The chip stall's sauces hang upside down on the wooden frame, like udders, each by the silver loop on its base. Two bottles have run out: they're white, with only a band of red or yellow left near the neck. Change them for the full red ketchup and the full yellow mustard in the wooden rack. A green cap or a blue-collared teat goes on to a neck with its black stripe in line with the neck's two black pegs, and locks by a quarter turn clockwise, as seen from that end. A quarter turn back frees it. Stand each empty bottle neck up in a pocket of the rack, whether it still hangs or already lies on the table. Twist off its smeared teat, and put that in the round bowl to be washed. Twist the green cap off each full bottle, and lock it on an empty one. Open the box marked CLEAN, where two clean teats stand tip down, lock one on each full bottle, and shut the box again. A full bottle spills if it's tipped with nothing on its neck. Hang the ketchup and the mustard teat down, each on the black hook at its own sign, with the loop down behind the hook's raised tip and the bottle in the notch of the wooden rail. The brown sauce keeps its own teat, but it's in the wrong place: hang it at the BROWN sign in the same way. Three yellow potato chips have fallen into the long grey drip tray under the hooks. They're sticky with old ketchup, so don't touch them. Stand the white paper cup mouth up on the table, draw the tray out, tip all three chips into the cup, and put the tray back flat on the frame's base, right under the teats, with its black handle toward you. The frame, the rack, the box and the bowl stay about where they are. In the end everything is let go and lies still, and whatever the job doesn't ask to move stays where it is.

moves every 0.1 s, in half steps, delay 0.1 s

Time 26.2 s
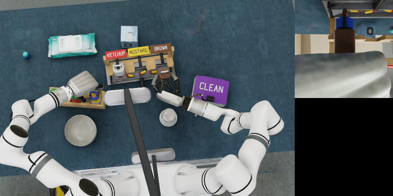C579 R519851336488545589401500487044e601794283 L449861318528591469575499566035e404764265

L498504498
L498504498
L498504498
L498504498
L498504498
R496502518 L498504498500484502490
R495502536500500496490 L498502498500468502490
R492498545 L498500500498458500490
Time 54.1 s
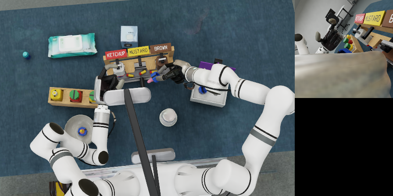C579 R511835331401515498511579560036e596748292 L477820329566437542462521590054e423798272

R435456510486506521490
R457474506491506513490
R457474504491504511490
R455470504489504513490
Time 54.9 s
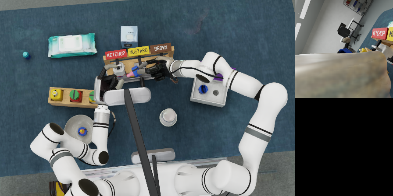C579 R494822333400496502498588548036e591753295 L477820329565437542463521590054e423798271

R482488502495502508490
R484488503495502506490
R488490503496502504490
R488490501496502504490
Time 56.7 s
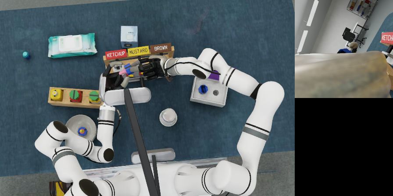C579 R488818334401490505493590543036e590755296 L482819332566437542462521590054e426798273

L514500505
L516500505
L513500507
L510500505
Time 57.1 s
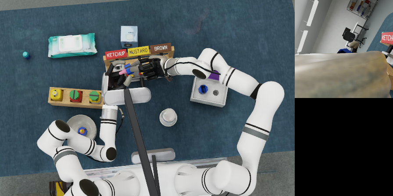C579 R488818334401490505493590543036e589755296 L484818333566437542462521590054e428799274

L508502503
L508502503
L506502503500500502460
L504500500500500502460
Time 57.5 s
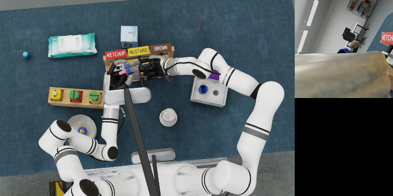C579 R488818334401490505493590543036e589755296 L485818333566437542462520590036e429799274

L502500500500500502467
L502500500500500502469
L502500500500500502469
L502500500500500500469
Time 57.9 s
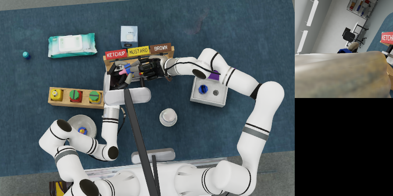C579 R488818334401490505493590543036e589755296 L486818333566438542462520590035e429799274

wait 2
R500500500500500500516
R500500500500500500516
R512498505500500500514
R523498510500500500505
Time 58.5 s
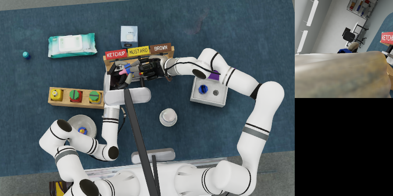C579 R488818334401489504492590543040e591756296 L486818333566438542462520590035e429799274

R546498522
R560496526
R540496520 L486504503491492511490
R515500507 L473508506482484522490
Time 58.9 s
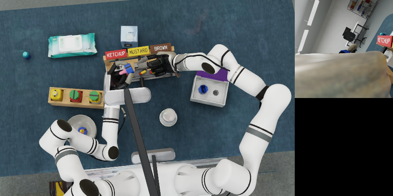C579 R497817338401490505493590543040e594757294 L486819333567441545460521589035e429798275

L459508510480478524490
L457510510478476522490
L453512508478476522490
L449512507478478522490
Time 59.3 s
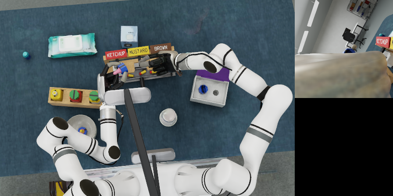C579 R497817338401490505493590543040e595757294 L478822335568462563443526578035e427795276

L443516509476478522490e480492494
L441520509476478522490e481496490
L433526506476476520490
L431528504474476520490
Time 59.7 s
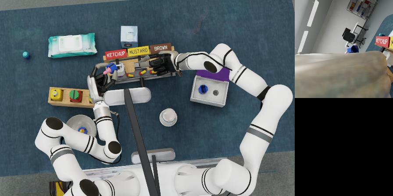C579 R497817338401490505493590543040e595757294 L466826336562485577428528563035e424792275

L431530504474480520490
L431532504476482520490
L451522504485486513490
L452522502483486511490
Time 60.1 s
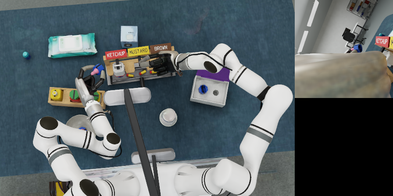C579 R497817338401490505493590543040e595757294 L455832337552505585417527549035e422790275

L442530499479486514490
L446524499483488512490e485494493
L446526497483488512490
L438530496479488514490
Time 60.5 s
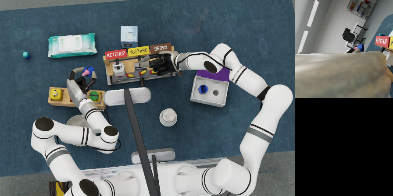C579 R497817338401490505493590543040e595757294 L444838337544522587411525539035e419788275

L444526497481488512490
L444524495481488512490
L439530490475490514490
L447522491481490510490
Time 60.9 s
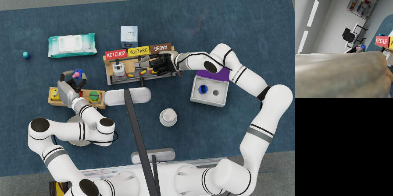C579 R497817338401490505493590543041e595757294 L433844335534540585406521528035e417785274

L447520487479490512490
L440526480472490516490
L453514488481492510490
L457512482479494510490e499474508
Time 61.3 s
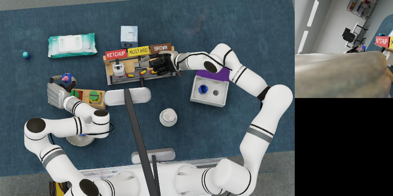C579 R497817338401490505493590543041e595757294 L422848332525555579403516519035e416781274

L452512478475494514490e503472510
L459508482481494512490
L472506481483496511490
L474504480481496512490
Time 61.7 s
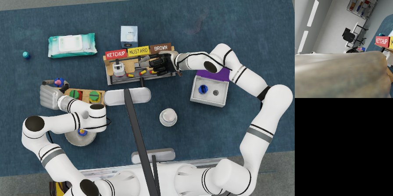C579 R497817338401490505493590543041e595757294 L415850328518569570402511514035e416778276

L474500480483494512490
L481500484487496509490
L485500485487498507490e509482511
L487498487489498507490e513480513
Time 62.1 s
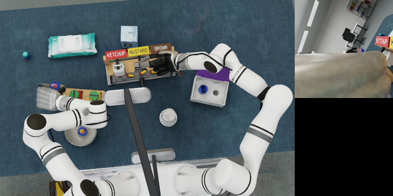C579 R497817338401490505493590543041e595757294 L412851325512577563401506511035e418776277

L489496489489498507490
L491498487489498507490
L489498487491498509490
L489500487489498509490
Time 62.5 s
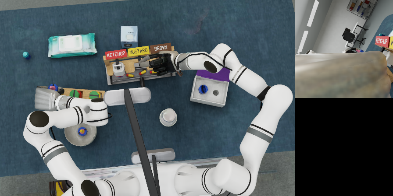C579 R497817338401490505493590543041e595757294 L410850323507582557400502510035e420774279

L493500489491500505490e511484509
L496498496e507484507
hold
hold
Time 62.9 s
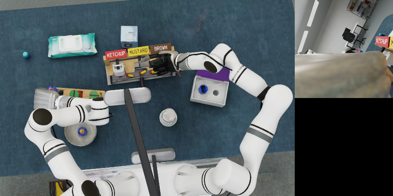C579 R497817338401490505493590543041e595757294 L409851321505584554400500510035e421773280

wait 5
L500518500502500498490
L500534500
L502536496502500498490
L502526498
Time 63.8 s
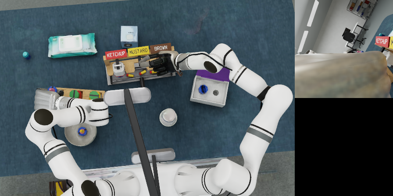C579 R497817338401490505493590543041e595757294 L409855321506583556400500509035e422775280

L500522500
L500520500
L500518498
L500514498
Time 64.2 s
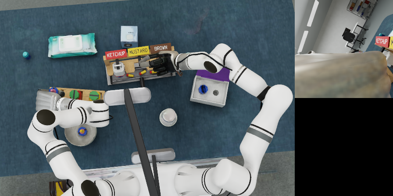C579 R497817338401490505493590543041e595757294 L409859321506583556400500509035e423778280

L502514500e510502505
L502514500e510502505
L502514500
L502508500500516500490
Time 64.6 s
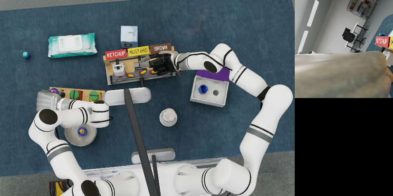C579 R497817338401490505493590543041e595757294 L409861321505583556400500509035e422778280

L502504500500532500490
L502506498498538500490
L500506498498538498490
L500506500500538498490
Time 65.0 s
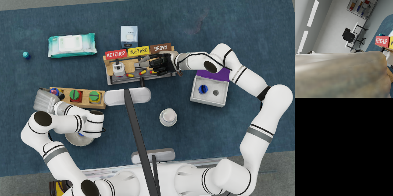C579 R497817338401490505493590543041e595757294 L409861321518583553406499534035e418775277

L500506498500536498490
L502506498498538498490
L502506496498538500490
L502506496498538500490
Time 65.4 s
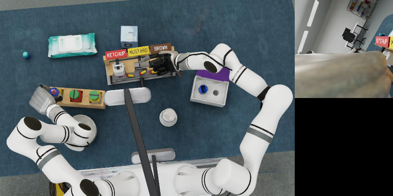C579 R497817338401490505493590543041e595757294 L409861322532583546418499558035e411770272

L500506496498536498490
L500506496498536498490
L501508494498538500490
L501506494498538500490
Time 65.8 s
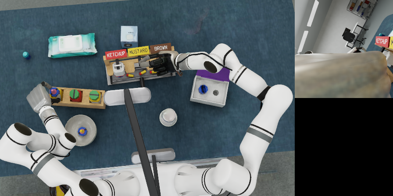C579 R497817338401490505493590543041e595757294 L409861322543582537436499577035e405765266

L501508494496538500490
L500506496498538500490
L501506494498538502490
L501506494498538502490
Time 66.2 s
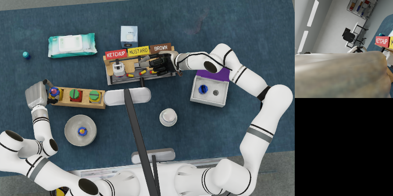C579 R497817338401490505493590543041e595757294 L409861322551582524459499591035e401762261

L501506494498540502490
L501506494498540502490
L501506494498540502490
L501506494498540502490
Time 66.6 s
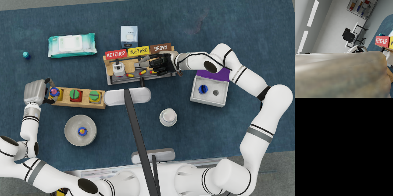C579 R497817338401490505493590543041e595757294 L409861322556582509485500599035e400761258

L500506496498538504490
L502506496500538504490
L502506496500540502490e502532504
L502506496500524502490
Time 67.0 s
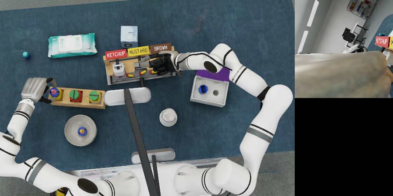C579 R497817338401490505493590543041e595757294 L409861322557582493511500599035e400764258

L502506496500508502490
L502506496
L502506496
L502504496
L502504496
L500504496
L500504498
L500504498
L502504498
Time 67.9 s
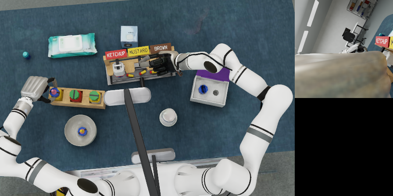C579 R497817338401490505493590543041e595757294 L409861322556583492515500599035e399766258

L502506496
L502506496
L502504498
R489492491512508499521 L502488496
R478486482522516496521 L502472496
R476486472527508494511 L498446502
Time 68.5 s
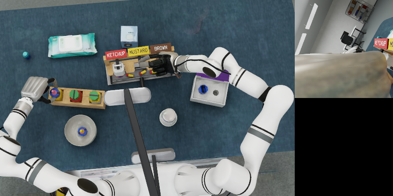C579 R495816337401490513498587548057e595753293 L409859321556583491514501599035e400762258

R482492474525502494500 L498432504
R489498483516500495500 L500448504
R488502481516500497500 L502448500
R490508479518506500500 L502438498
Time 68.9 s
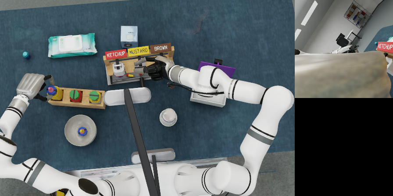C579 R493815334402490517502581559058e592746293 L409848321556582491515501599035e401752257

R490508475514500497500 L498448504
R491518471516500497500 L518454502489498505490
R491530467520506502500 L537448495475492510490
R489528465516502501500 L528450505483494509490
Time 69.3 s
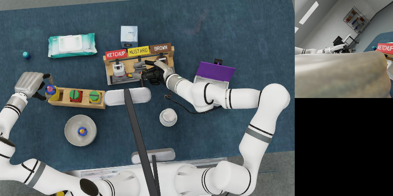C579 R491819328403488519504573568058e591753295 L412837320554583485511510599035e405740256

R493532467514500503500 L536464501485494509490
R497544464515502507500 L551470493481492510490
R498554456511502507500 L560460501483494509490
R496552455509498513500 L558468501483492509490
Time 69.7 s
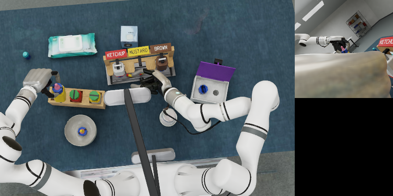C579 R490827322403482519502566575058e592772295 L422830320551583478505523597035e415725254

R496554455509496517500 L563474496481494510490
R498558456505496516500 L566476498483494509490
R492554455502494522500 L564480498483496511490
R488552453502490526500 L567484494483492511490
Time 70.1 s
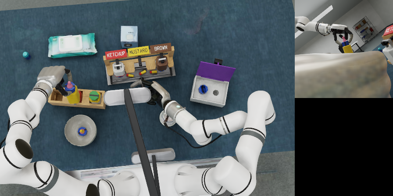C579 R488836313406468514491561579058e595791288 L435825319550582471496536593035e427717254

R491540463500492518500 L547492496489502511490
R489528471498492518500 L551494497487500509490
R482518472498490526500 L559494493483492511490
R486520475498490520500 L559492493487502511490
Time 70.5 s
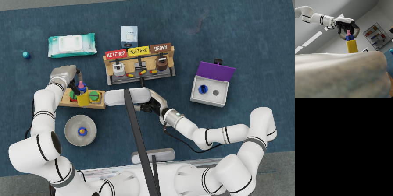C579 R486842307413452509476559577058e600804276 L447824318548581465488546588035e448713259

R486512481498492518500 L555494495487500511490
R483502486496492524500 L561496493483492511490
R483502484496492520500 L561498489483498511490
R491506491501496508500 L553500489481498510490
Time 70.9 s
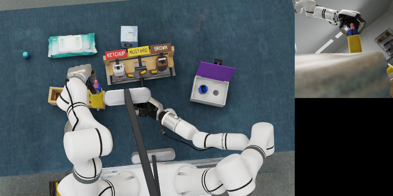C579 R482843303420440506463556574058e600812266 L459823317545579459481554582035e475717261

R496502498 L549500490483494511490
L545502490485496511490
L535502491487496509490
Re501494512 L517502493491500505490
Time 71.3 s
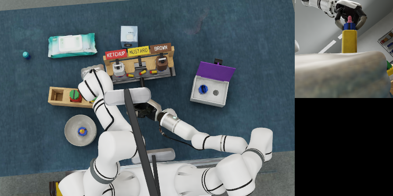C579 R482843303421439505462555574058e600814263 L468822316544577454474560575035e490726261

Re501492514 L513502493492500503490
L516500495492496503490
L516500495492496503490
L512500495494498503490
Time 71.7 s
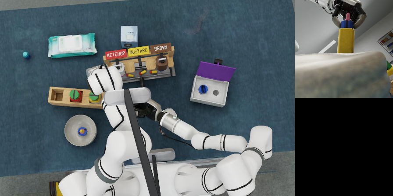C579 R482843303421439505462555574058e599813264 L472822316544575451471563572035e494730261

L511502495494498503490
L512502495494498503490
L512500497494498503490
L508500497496498504490
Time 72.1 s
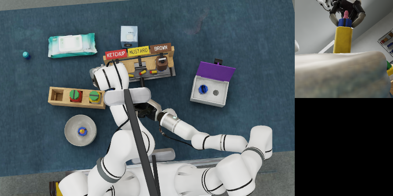C579 R482843303421439505462555574058e599813264 L475822315543574449469565569035e496732261

L502502496
L498502496
hold
hold
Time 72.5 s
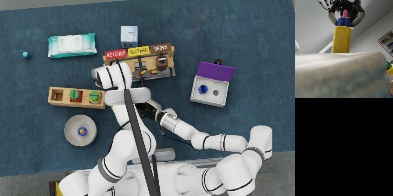C579 R482843303421439505462555574058e599813266 L475822315543574449468566568035e497733261

R482486502
R463470505
R462464503
R470474501
R482484500
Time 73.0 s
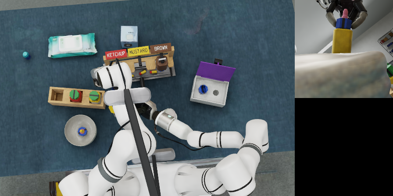C579 R476839304421439505462555574058e596812270 L475822315542575449467565568035e497733261

R490488501
R496494504502500500460 L504502498
R498494502502500500460e495494512 L504502498
R500496504500502500464e497494512 L506500497
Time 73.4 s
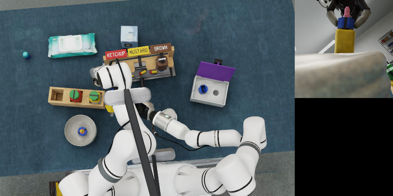C579 R474838304421439505462555574019e594812272 L474822315542575449467565568035e497733261

R500498502500500500484 L504500498
hold
hold
hold
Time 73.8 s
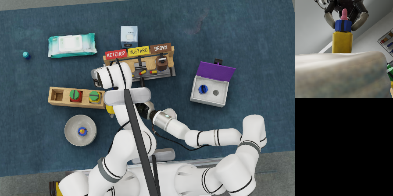C579 R475838304421439505462556574000e594811273 L475822315543574448468566568035e497733261

hold
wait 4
R500500500500500500540
R500500500500500500540
R500500500500500500540
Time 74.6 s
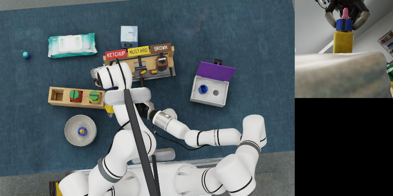C579 R475838304421439505462555574031e594811273 L475822315542575449467566568035e497733261

R498496498500500500538
R498498498500500500528
R500502500500500500513
R502502502500500500505
